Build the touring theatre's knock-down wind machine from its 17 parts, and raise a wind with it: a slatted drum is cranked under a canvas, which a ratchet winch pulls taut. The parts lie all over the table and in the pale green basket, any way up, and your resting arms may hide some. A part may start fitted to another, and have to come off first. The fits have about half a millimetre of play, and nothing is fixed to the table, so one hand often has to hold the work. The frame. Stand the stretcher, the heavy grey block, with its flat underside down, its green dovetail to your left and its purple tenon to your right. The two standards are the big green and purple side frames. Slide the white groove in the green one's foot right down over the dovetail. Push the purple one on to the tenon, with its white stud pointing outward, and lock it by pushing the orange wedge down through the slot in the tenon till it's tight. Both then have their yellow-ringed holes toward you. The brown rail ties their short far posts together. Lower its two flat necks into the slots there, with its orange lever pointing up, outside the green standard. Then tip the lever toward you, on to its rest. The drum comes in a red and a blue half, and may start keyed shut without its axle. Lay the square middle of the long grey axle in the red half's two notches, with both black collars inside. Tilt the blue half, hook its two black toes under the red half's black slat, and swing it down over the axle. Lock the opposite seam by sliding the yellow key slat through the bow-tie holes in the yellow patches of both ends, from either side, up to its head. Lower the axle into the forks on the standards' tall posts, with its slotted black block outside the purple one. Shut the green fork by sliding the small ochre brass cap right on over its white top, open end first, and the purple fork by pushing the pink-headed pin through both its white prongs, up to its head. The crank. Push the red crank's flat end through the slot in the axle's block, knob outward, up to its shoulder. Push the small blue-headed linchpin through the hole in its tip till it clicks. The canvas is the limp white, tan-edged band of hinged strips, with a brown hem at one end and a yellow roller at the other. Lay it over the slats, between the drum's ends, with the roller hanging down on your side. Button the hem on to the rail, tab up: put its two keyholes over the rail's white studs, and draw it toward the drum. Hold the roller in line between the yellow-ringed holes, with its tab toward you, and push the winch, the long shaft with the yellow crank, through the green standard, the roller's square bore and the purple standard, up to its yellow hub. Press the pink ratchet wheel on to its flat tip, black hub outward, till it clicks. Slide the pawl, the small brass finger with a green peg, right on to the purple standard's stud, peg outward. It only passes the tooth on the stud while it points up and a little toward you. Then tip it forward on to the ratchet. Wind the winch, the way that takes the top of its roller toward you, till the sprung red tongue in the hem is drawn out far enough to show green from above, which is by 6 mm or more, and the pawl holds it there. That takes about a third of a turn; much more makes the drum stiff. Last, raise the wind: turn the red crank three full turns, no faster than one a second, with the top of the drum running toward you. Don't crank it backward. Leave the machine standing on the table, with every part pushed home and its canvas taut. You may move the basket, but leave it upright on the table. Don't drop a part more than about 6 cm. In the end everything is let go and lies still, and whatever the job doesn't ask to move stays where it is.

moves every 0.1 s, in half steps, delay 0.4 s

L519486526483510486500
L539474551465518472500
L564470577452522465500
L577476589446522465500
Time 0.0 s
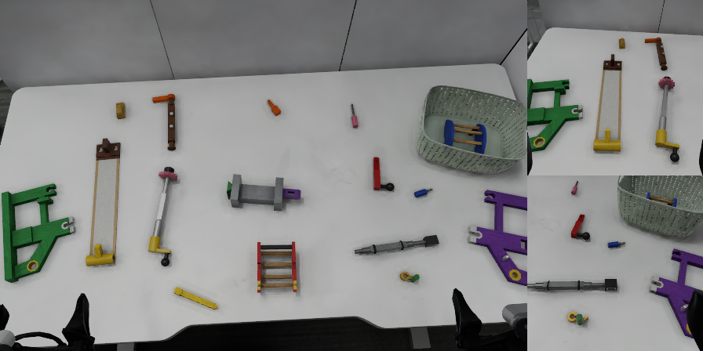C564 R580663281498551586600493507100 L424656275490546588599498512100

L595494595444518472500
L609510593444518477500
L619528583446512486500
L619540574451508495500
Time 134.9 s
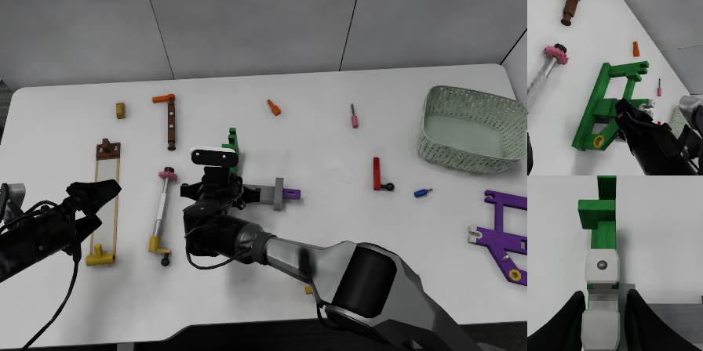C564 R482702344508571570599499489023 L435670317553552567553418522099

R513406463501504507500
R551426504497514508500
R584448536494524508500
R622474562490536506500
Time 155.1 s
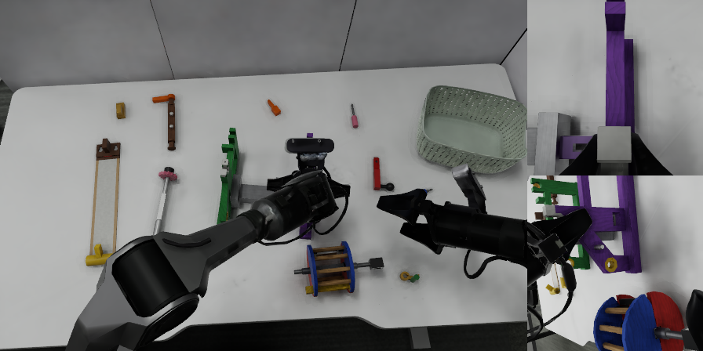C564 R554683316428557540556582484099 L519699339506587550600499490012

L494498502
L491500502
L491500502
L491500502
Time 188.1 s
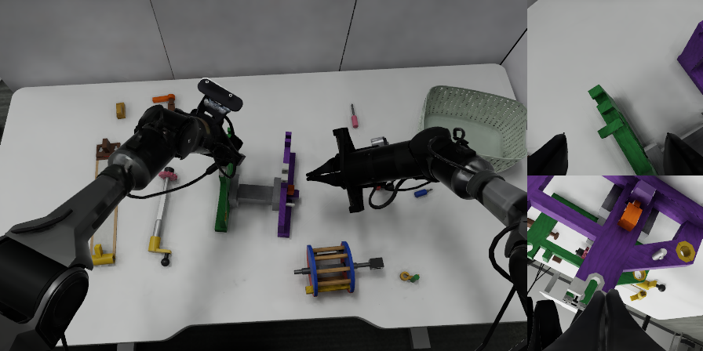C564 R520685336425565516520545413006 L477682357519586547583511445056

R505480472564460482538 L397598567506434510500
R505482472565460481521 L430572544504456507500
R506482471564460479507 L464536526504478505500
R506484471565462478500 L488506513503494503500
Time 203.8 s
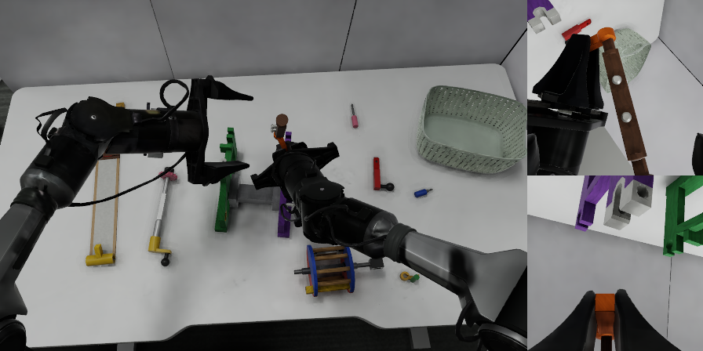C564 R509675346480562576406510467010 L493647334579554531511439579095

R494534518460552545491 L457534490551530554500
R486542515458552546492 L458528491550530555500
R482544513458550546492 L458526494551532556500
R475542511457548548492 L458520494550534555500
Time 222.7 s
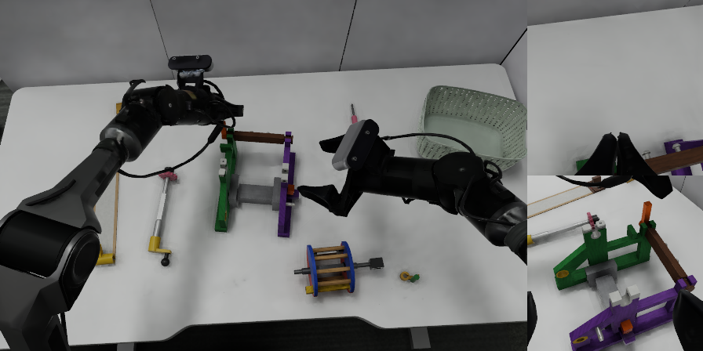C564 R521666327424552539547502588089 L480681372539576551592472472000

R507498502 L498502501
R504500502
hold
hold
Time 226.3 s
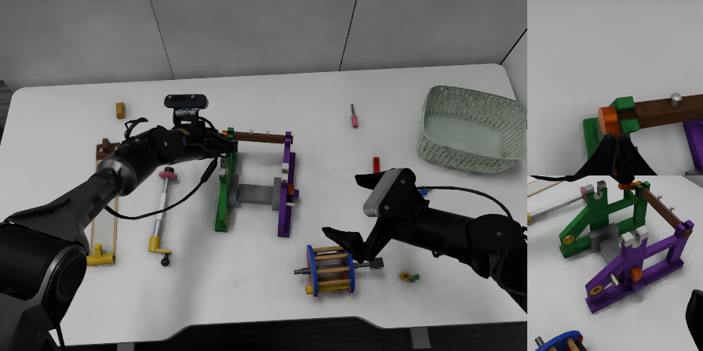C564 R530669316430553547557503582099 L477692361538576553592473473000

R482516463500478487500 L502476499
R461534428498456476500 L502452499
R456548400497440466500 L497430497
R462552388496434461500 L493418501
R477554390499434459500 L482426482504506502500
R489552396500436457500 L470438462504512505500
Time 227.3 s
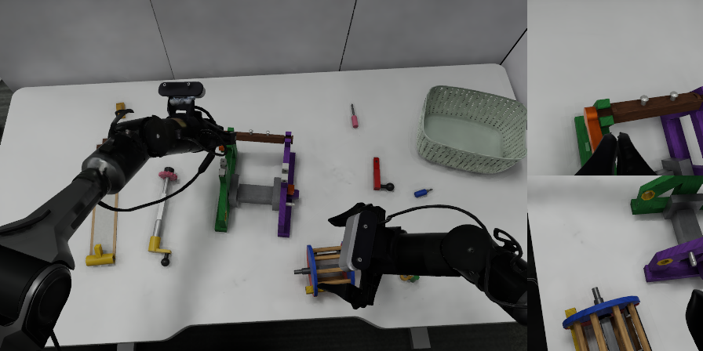C564 R524680293433572515515493599099 L477678356540576551591473468000

R547542454515446447500 L460482395520532501540
R552538466518448447500 L465484395523532502540
R557534483524450448500 L472488397527530501540
R556532494527450448500 L476492399530528501537
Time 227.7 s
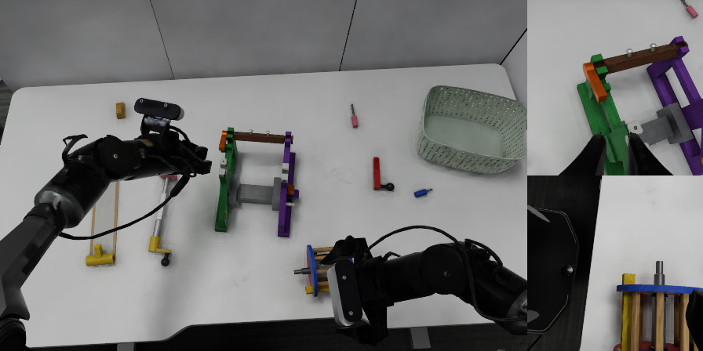C564 R527687281448586500482489598099 L469674342546575548586477454022

R553528510532450449500 L483496404534526500520
R548526522534452450500 L490498408537524500506
R539518533539452453500 L496498443526516499500
R531514539542452456500 L498496476514508498500
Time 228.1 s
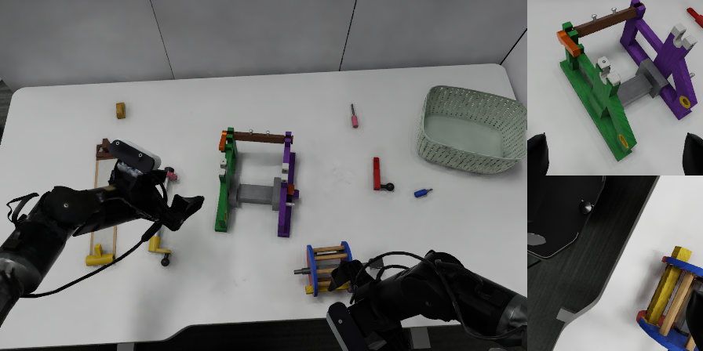C564 R536693275474597498450489586099 L464671323554569549576486437086

R518504545544450459500 L497494497
R511500546547450462500 L497496503
R498492547548448467500 L498496501
R485486547549448471500
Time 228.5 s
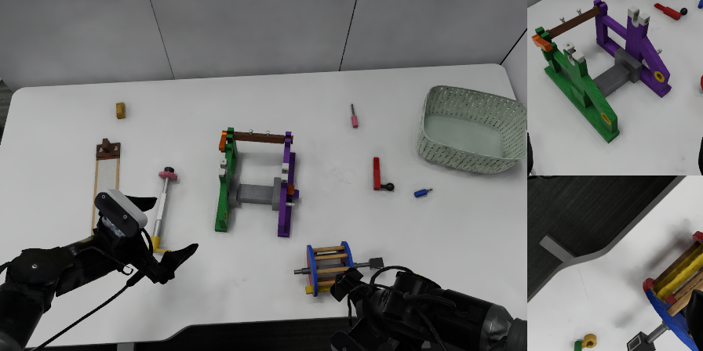C564 R543697278498599513425490565099 L462671310560560553567499426099

R470478545552448474500
R459472541553446478500
R444466533552444484500
R433462526552444487500
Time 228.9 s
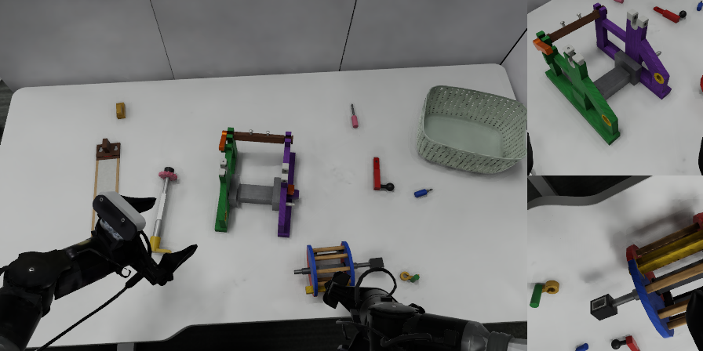C564 R543696285508592538408492538099 L462671310560559554567499426099

R453472516536462490500
R478484511522482495500
R495494507510494497500
R500500506507498496500
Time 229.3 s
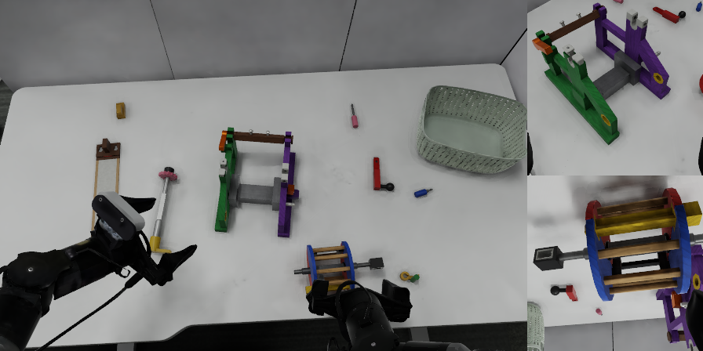C564 R534691291497576565400496501099 L462671309560559554567499426099

R501500504506498495500
R501500504505498496500
hold
hold
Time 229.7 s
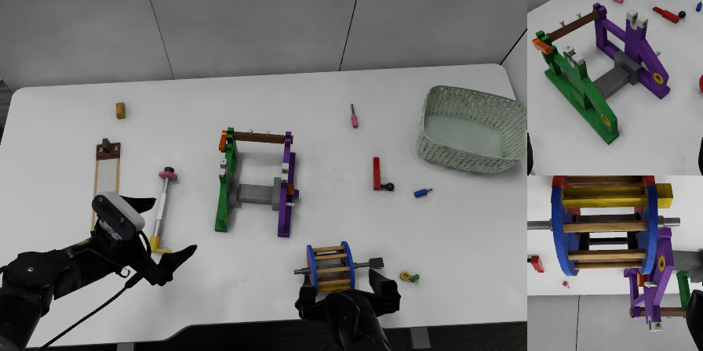C564 R531689292493571570400497493099 L462671309560559554567499426099

hold
hold
hold
hold
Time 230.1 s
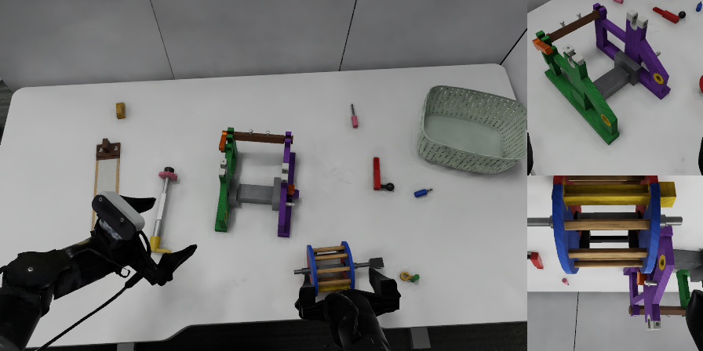C564 R531689292493570571400498492099 L462671310560559554567499426099

R497520521500502500495
R497538539499502498495
R496536535
R492534533
R491532532
R492532533
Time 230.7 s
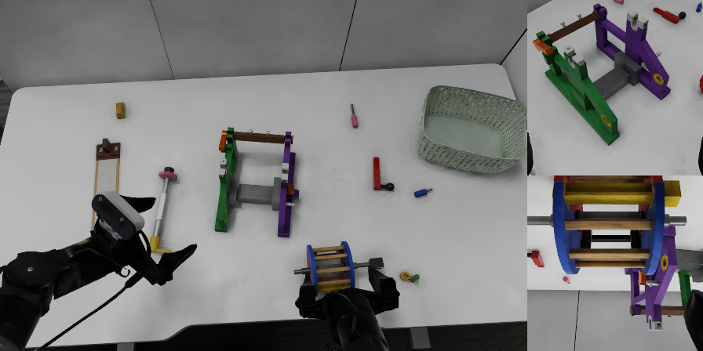C564 R531690294494569572400500492097 L462671310560559554567499426099

R494522521
R493518516
R495518515
R497518515
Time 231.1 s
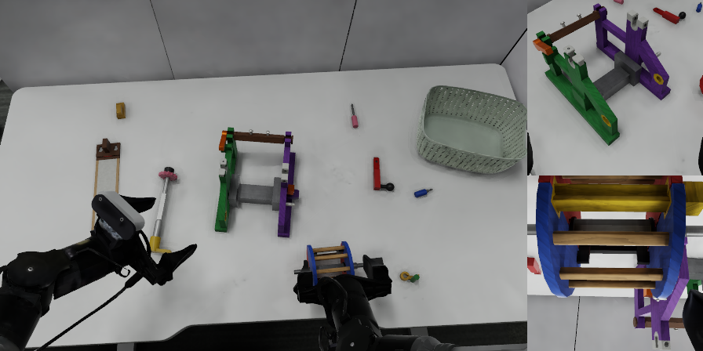C564 R531697301495569572400501493095 L462671310560559554567499426099

R496516514
R498514510
R498514510
R498514513
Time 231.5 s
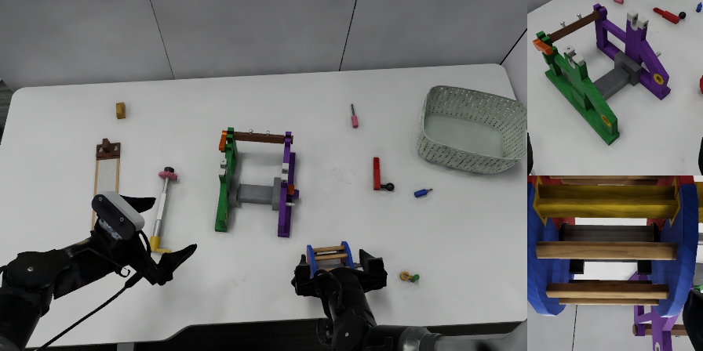C564 R530699303495569572400501492095 L462671310560559554567499426099

R498514513
R498510507
R497506503
hold
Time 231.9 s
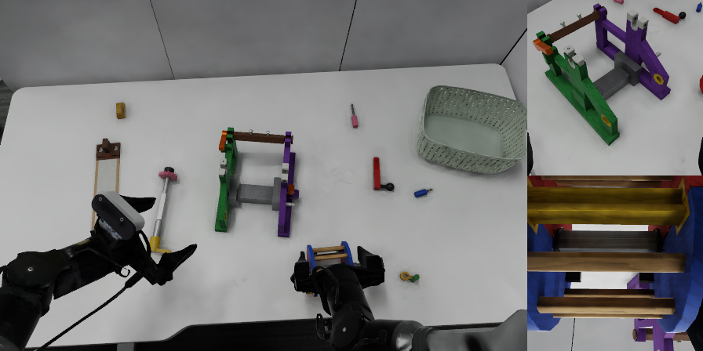C564 R530701305495569572400500492095 L462671310560559554567499426099

hold
hold
hold
R498502501498500501460
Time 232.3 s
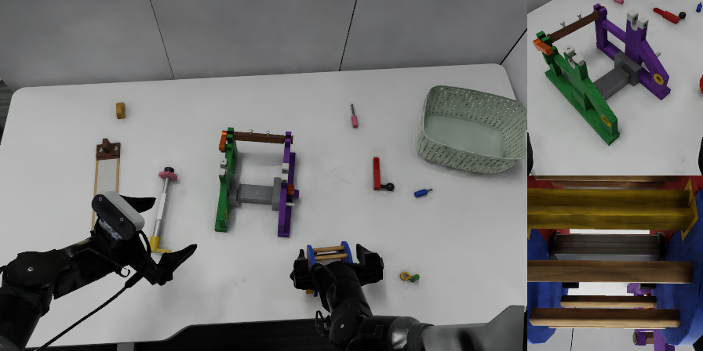C564 R530702306495569572400500492095 L462671310560559554567499426099

R498500501498500501460
R500500500500500500460
R500500500500500500460
R500500500500500500460
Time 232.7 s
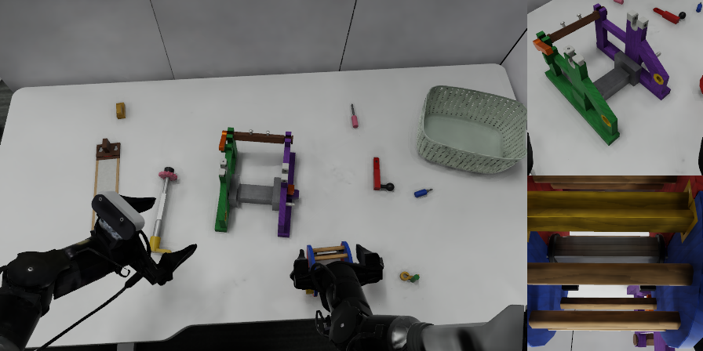C564 R530703306494570571400500492080 L462671310560559554567499426099

R500500500500500500460
hold
hold
hold
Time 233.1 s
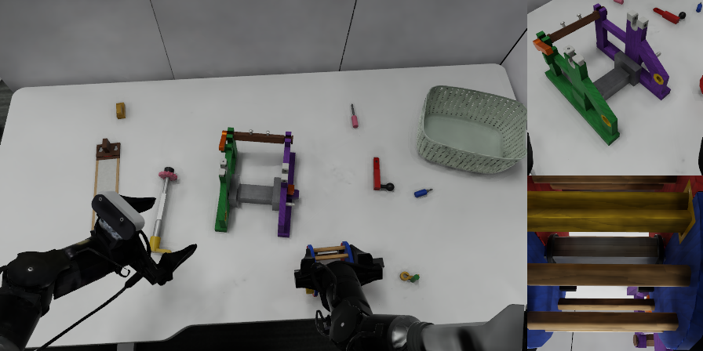C564 R530703307494570571400500492072 L462671310560559554567499426099

hold
R497470503 L507460539490502482500
R495442504 L514418578483502465500
R468410525507502505490 L508390604474506451500
R446388544515504508490 L499390609468510448500
R430372560520506511490 L498432568477510464500
R429364564520506511490 L501472528486506480500
R436358563520506511490 L503502503492504494500
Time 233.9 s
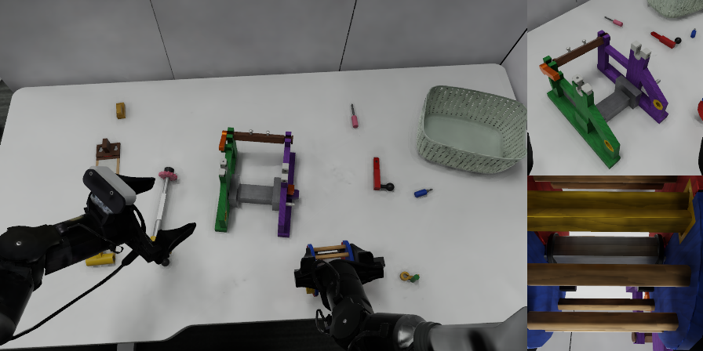C564 R528697307494571570400499491072 L463659321569552550566484426099

R443356562518508508490 L502508499495502497500
R453354559516508507490 L500508500
R462352557516508507490 L501508502
R475346551515508508490 L501506502
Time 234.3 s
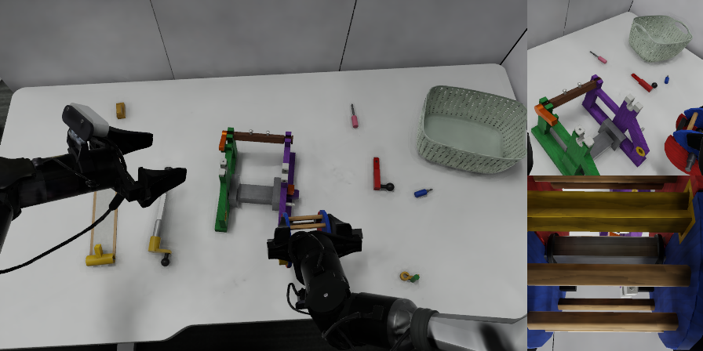C564 R515677317490562578401492493072 L463650329578545543559468426099

R482342547512508508490
R490352540509508508490
R497366537507506508490
R490436538498506501490
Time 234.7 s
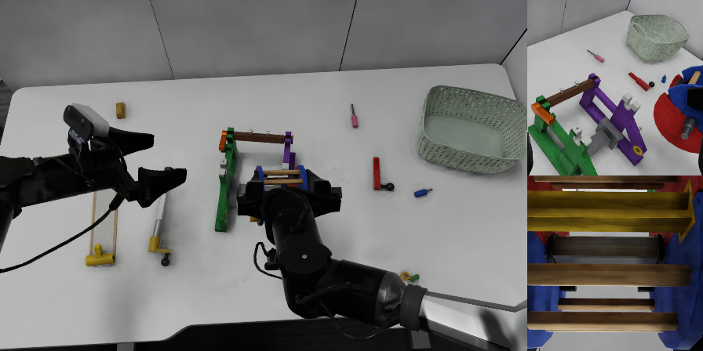C564 R507656326490555583401489495072 L463651330578545542559467426099

R481498540492506494490
R471570543482508489490
R466612543478508487490
R470630542478508487490
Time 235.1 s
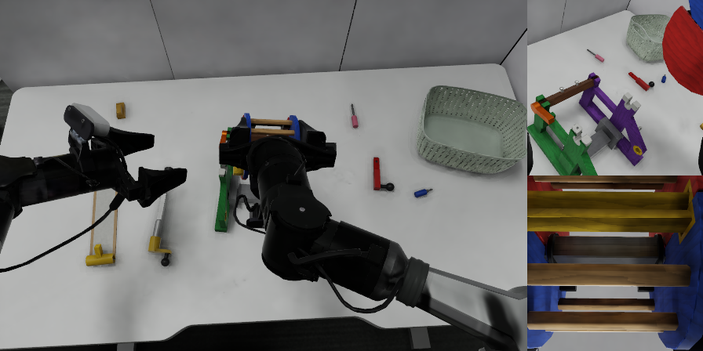C564 R504634334491550586401484499072 L463651330579545542559466427099

R476634539478508490490
R480624535481508493490
R483616533483510496490
R486586520490506501490
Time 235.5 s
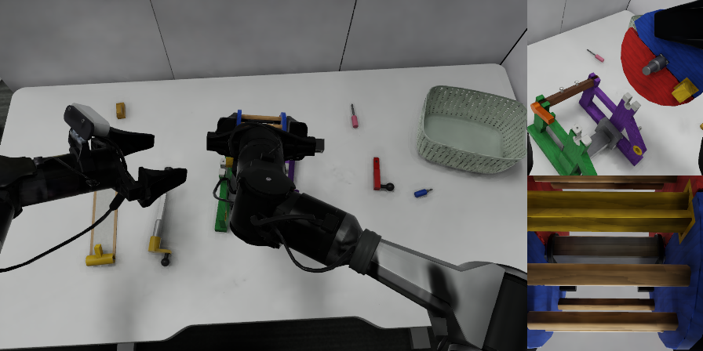C564 R499652342502560580400495506072 L463651330579545542559466427099

R489560512495504504490
R490522503501500507490
R493500501502500506490
R496488501
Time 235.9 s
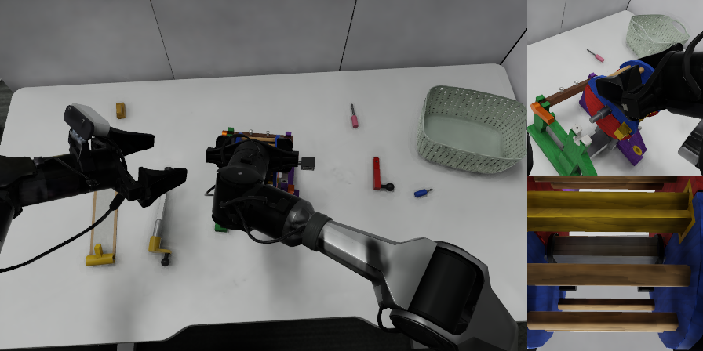C564 R498675348511568572401504511072 L463651330579545542559466427099

R497484503
R497484503
R497484503
R497486503
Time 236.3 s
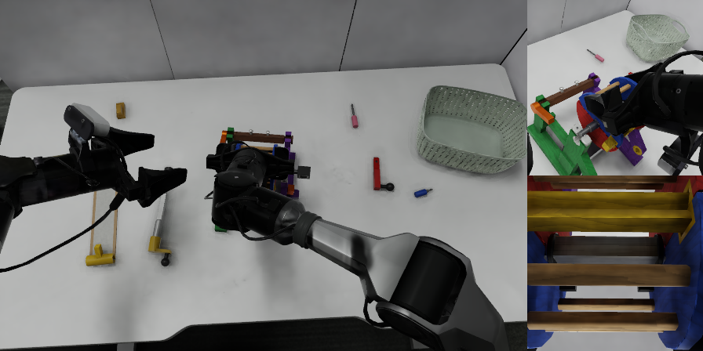C564 R498680348510569571401502512072 L463651330579545542559466427099

R498488501
R497488500
R497490500
R499492498
R500494500
